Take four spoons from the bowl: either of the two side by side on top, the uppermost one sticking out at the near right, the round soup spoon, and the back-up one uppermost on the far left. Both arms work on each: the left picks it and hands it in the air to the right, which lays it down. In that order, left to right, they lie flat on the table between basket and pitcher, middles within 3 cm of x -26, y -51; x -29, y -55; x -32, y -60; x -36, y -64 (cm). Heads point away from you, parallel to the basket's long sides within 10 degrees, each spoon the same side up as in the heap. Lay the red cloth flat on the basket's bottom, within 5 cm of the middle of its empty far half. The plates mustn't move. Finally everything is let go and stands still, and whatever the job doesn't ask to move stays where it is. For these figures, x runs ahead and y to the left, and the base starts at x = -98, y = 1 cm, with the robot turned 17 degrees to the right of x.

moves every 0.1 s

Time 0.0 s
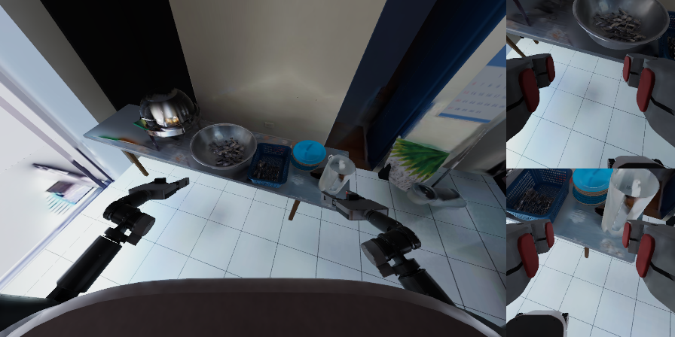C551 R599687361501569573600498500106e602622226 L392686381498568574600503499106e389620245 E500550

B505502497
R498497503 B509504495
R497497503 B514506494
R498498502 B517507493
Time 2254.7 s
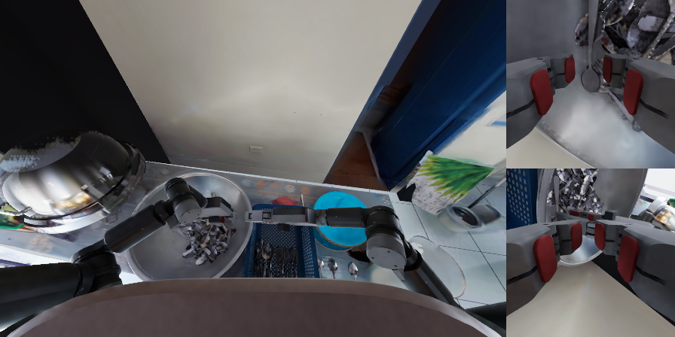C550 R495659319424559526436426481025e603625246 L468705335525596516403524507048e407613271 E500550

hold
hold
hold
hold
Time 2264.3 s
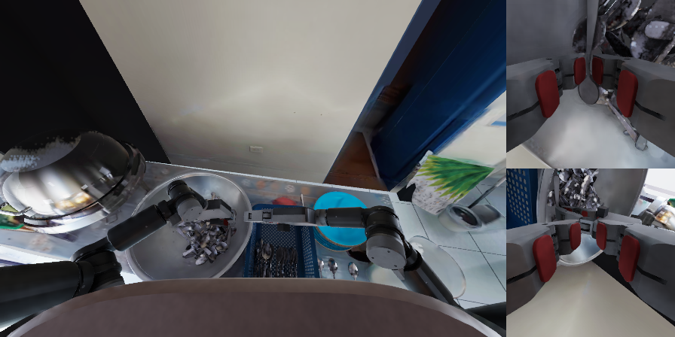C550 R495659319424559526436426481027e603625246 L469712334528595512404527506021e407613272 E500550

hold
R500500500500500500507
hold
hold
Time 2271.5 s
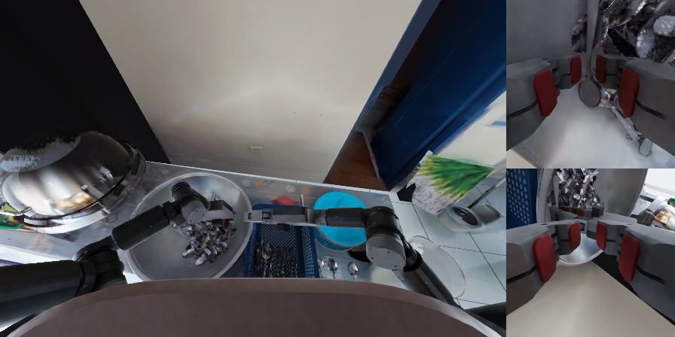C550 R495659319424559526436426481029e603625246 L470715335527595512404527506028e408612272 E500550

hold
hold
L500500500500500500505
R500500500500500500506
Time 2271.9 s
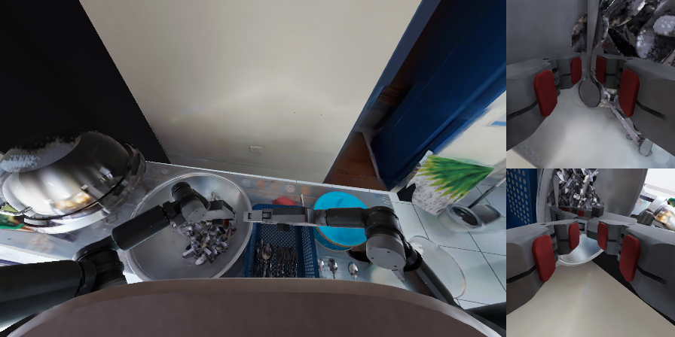C550 R495659319424559526436426481032e603625246 L470715335527595512404527506025e408612272 E500550

hold
hold
R500500500500500500507 L500500500500500500505
hold
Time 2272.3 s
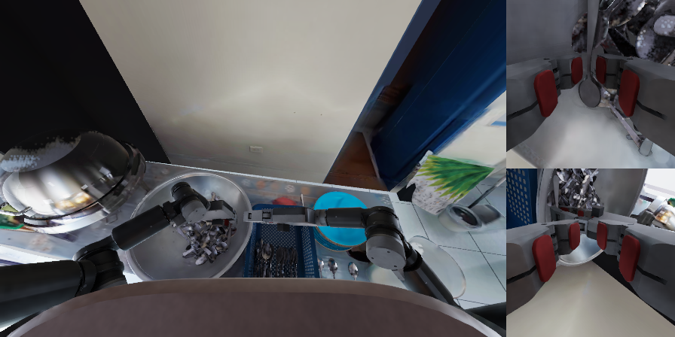C550 R495659319424559526436426481028e603625246 L470715335527595512404527506023e408612272 E500550

hold
R500501500500500500507
R500501500
hold
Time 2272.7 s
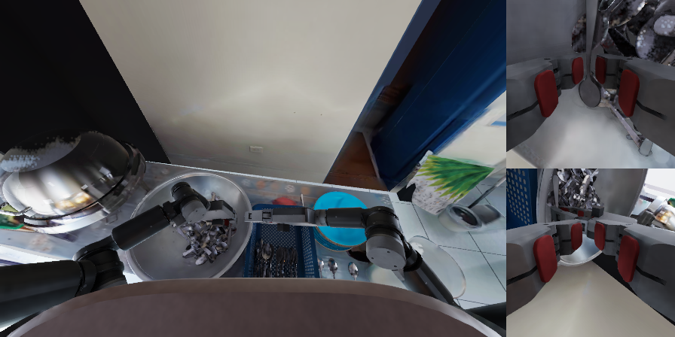C550 R495659319424559526436426481029e603625246 L470715335527595512404527506023e408612272 E500550

R500500500500500500506
L500500500500500500506
hold
R500501500500500500506
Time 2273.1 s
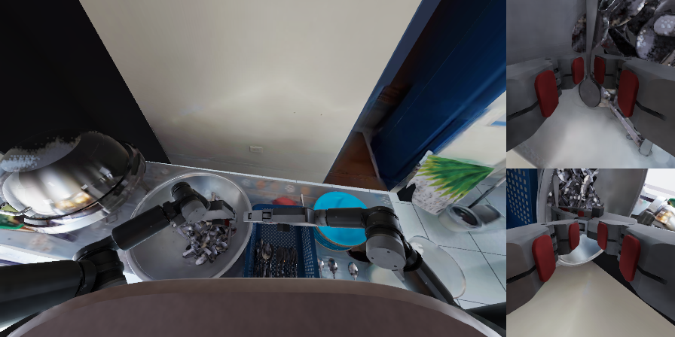C550 R495659319424559526436426481032e603625246 L471715335527595512404527506023e408612272 E500550

hold
hold
hold
hold
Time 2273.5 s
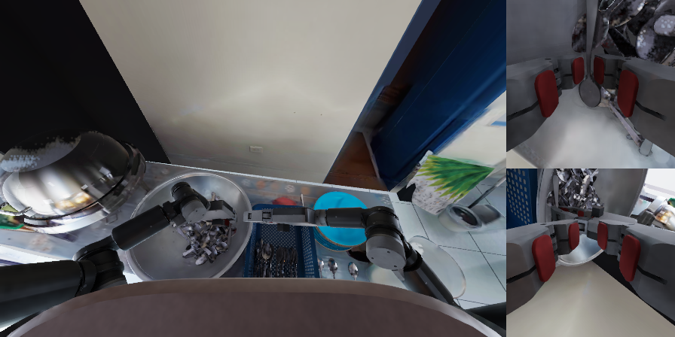C550 R495659319424559526436426481030e603625246 L471715335527595512404527506023e408612272 E500550

hold
hold
R500500500500500500505
hold
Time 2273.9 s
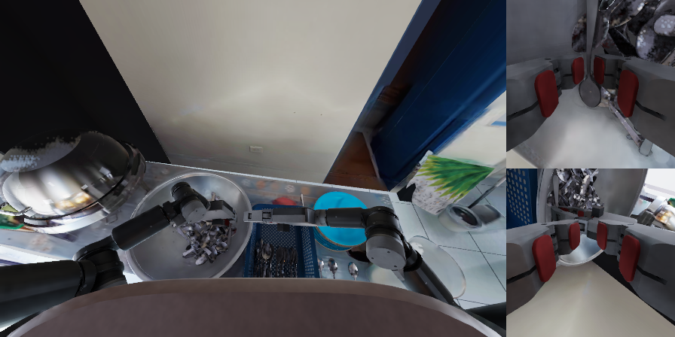C550 R495659319424559526436426481031e603625246 L471715335527595512404527506022e408612272 E500550

hold
R500500500500500500505
hold
hold
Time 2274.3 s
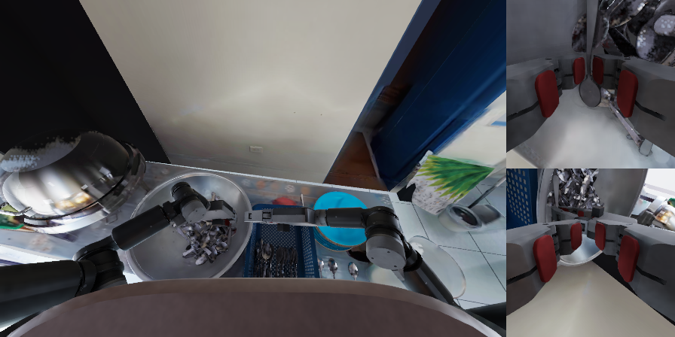C550 R495659319424559526436426481028e603625246 L471715335527595512404527506024e408612272 E500550

L500501500500500500506
hold
hold
hold
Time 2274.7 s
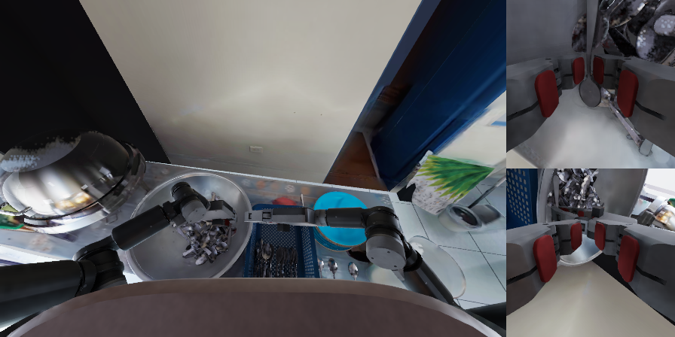C550 R495659319424559526436426481025e603625246 L471715335527595512404527506021e408612272 E500550

R500500500500500500506 L500500500500500500505
hold
hold
hold
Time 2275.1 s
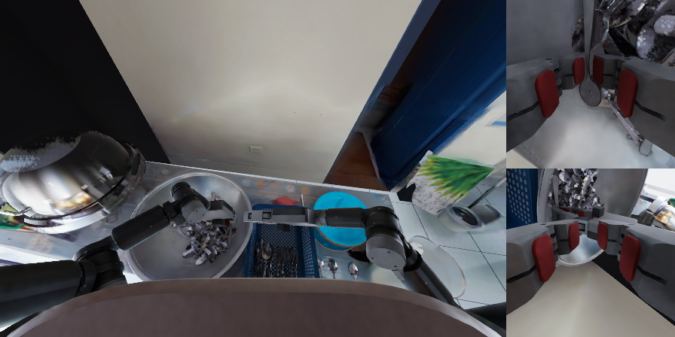C550 R495659319424559526436426481033e603625246 L471715335527595512404527506024e408612272 E500550

L500501500500500500506
hold
hold
hold
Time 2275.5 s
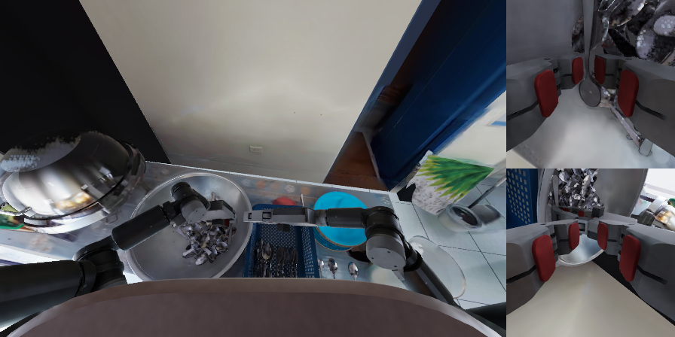C550 R495659319424559526436426481030e603625246 L470715335527595512404527506026e408612272 E500550

hold
hold
R500501500500500500505
hold
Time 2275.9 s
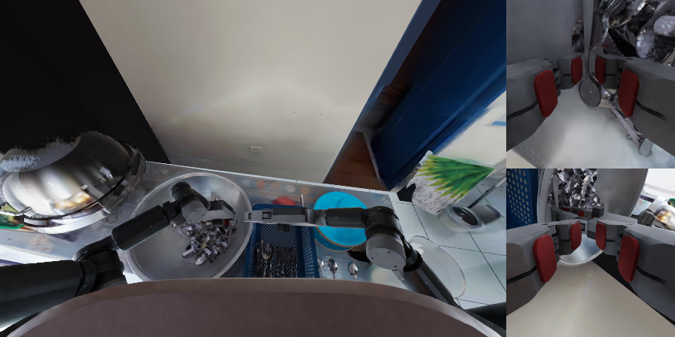C550 R495659319424559526436426481028e603625246 L470715335527595512404527506026e408612272 E500550

hold
hold
hold
L500500500500500500506
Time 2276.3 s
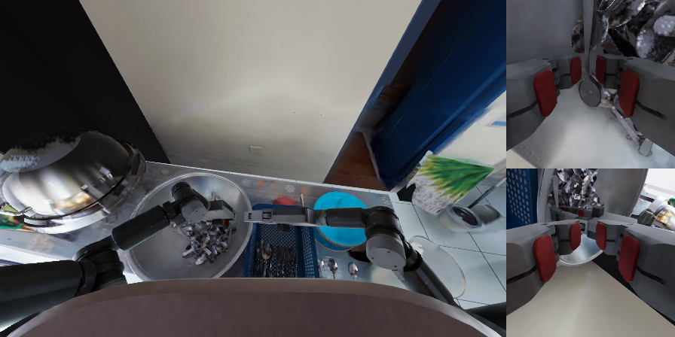C550 R495659319424559526436426481031e603625246 L470715335527595512404527506027e408612272 E500550

R500500500500500500505
hold
hold
R500500500500500500506
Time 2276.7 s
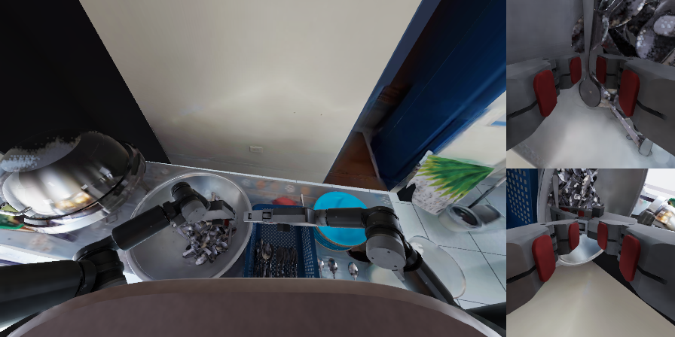C550 R495659319424559526436426481031e603625246 L470715335527595512404527506027e408612272 E500550

hold
hold
R500501500500500500507
L499500501
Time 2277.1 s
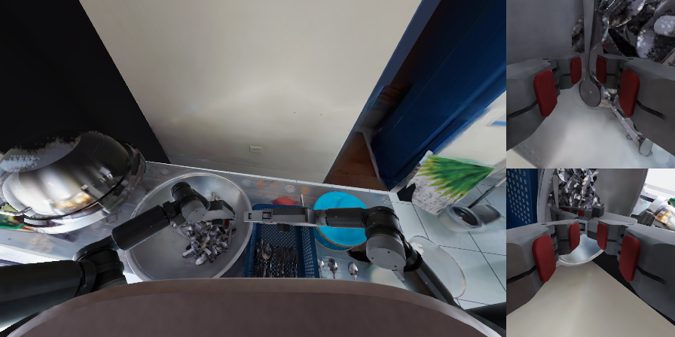C550 R495659319424559526436426481028e603625246 L471715335527595512404527506026e408612273 E500550

L499500501499500499500
R500500500500500500505 L499500500
L498500500500500500507
L498501500
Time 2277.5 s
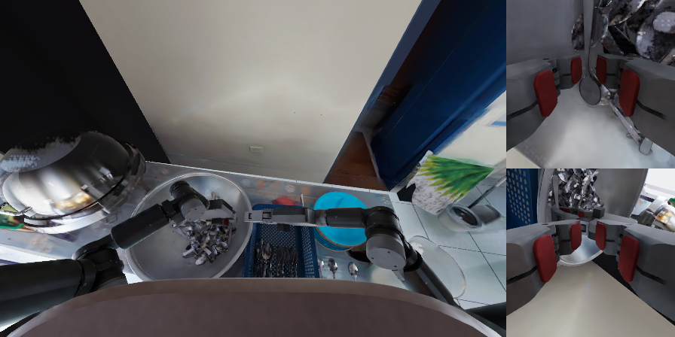C550 R495659319424559526436426481027e603625246 L470714336528595512404527506025e408612273 E500550

L498501500
R500500500500500500505 L498500500
L498500500500500500505
L498501500
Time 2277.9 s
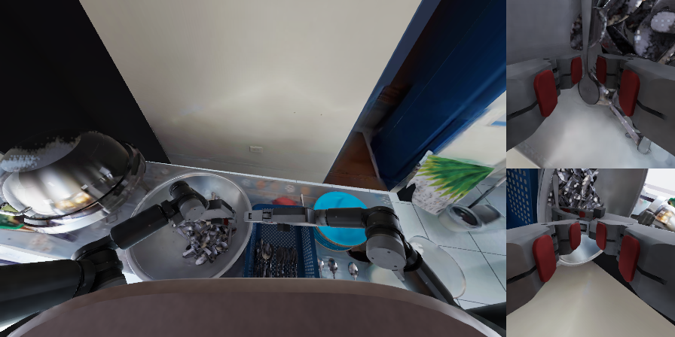C550 R495659319424559526436426481029e603625246 L470714336528595512404527506027e408612273 E500550

R500501500500500500505 L498501500
L498500500
L498500500
R500500500500500500506 L498500500
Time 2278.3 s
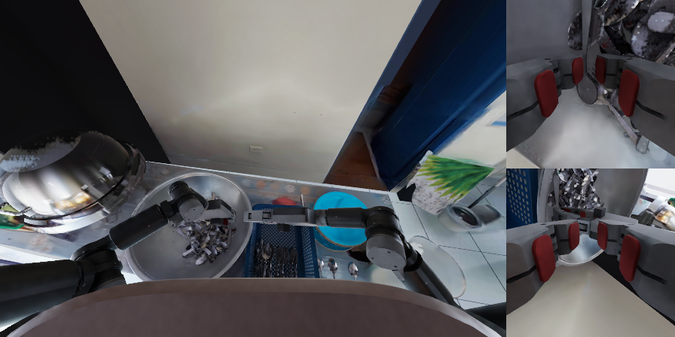C550 R495659319424559526436426481032e603625246 L469714336528595513404527506023e407612273 E500550

L498500500
L497501500500500500505
R500500500500500500506 L497501500
L498500500
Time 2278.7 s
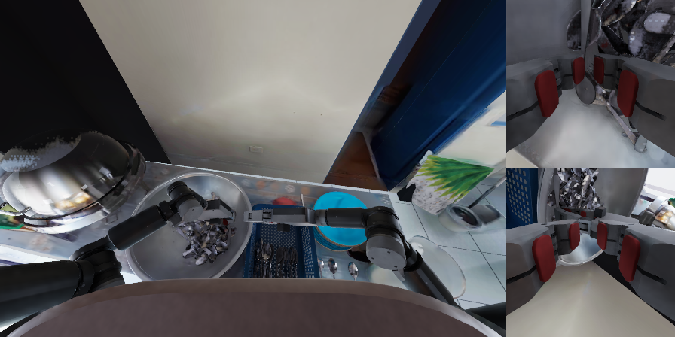C550 R495659319424559526436426481028e603625246 L468714336528595513404527506023e406612272 E500550

L498500500
R499500500500500500505 L498501500
R500501500 L498500500
L498500500
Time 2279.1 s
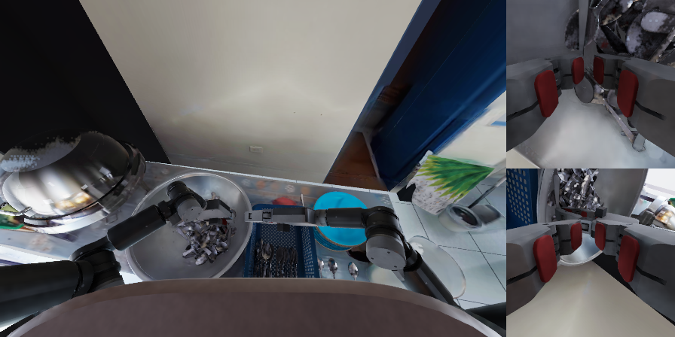C550 R495659319424559526436426481028e602625246 L467714336528595513404527506024e406612272 E500550

L499501500499500499505
hold
hold
hold
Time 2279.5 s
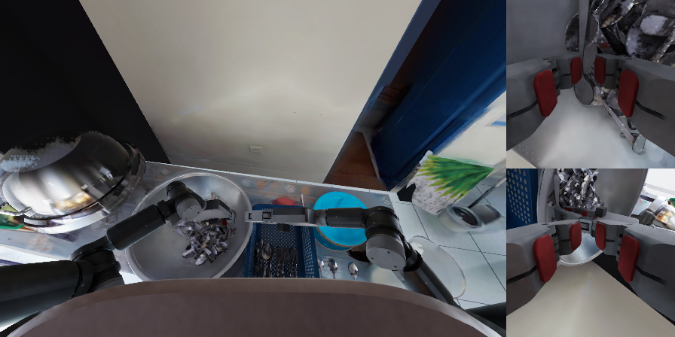C550 R495659319424559526436426481027e602625246 L467714335528595512404528506025e406612272 E500550

R500500500500500500505
hold
hold
R500500500500500500507
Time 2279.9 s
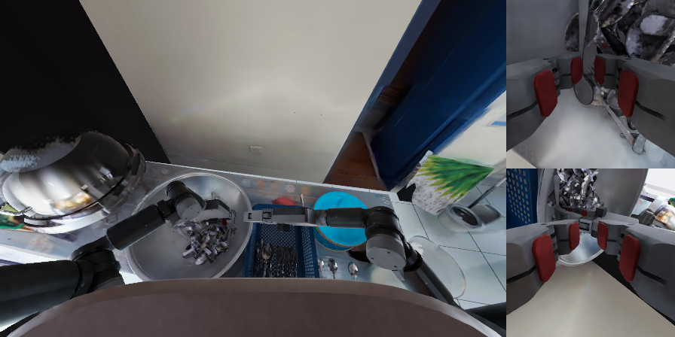C550 R495659319424559526436426481032e602625246 L467714335528595512404528506025e406612272 E500550

hold
hold
R500501500500500500505
hold
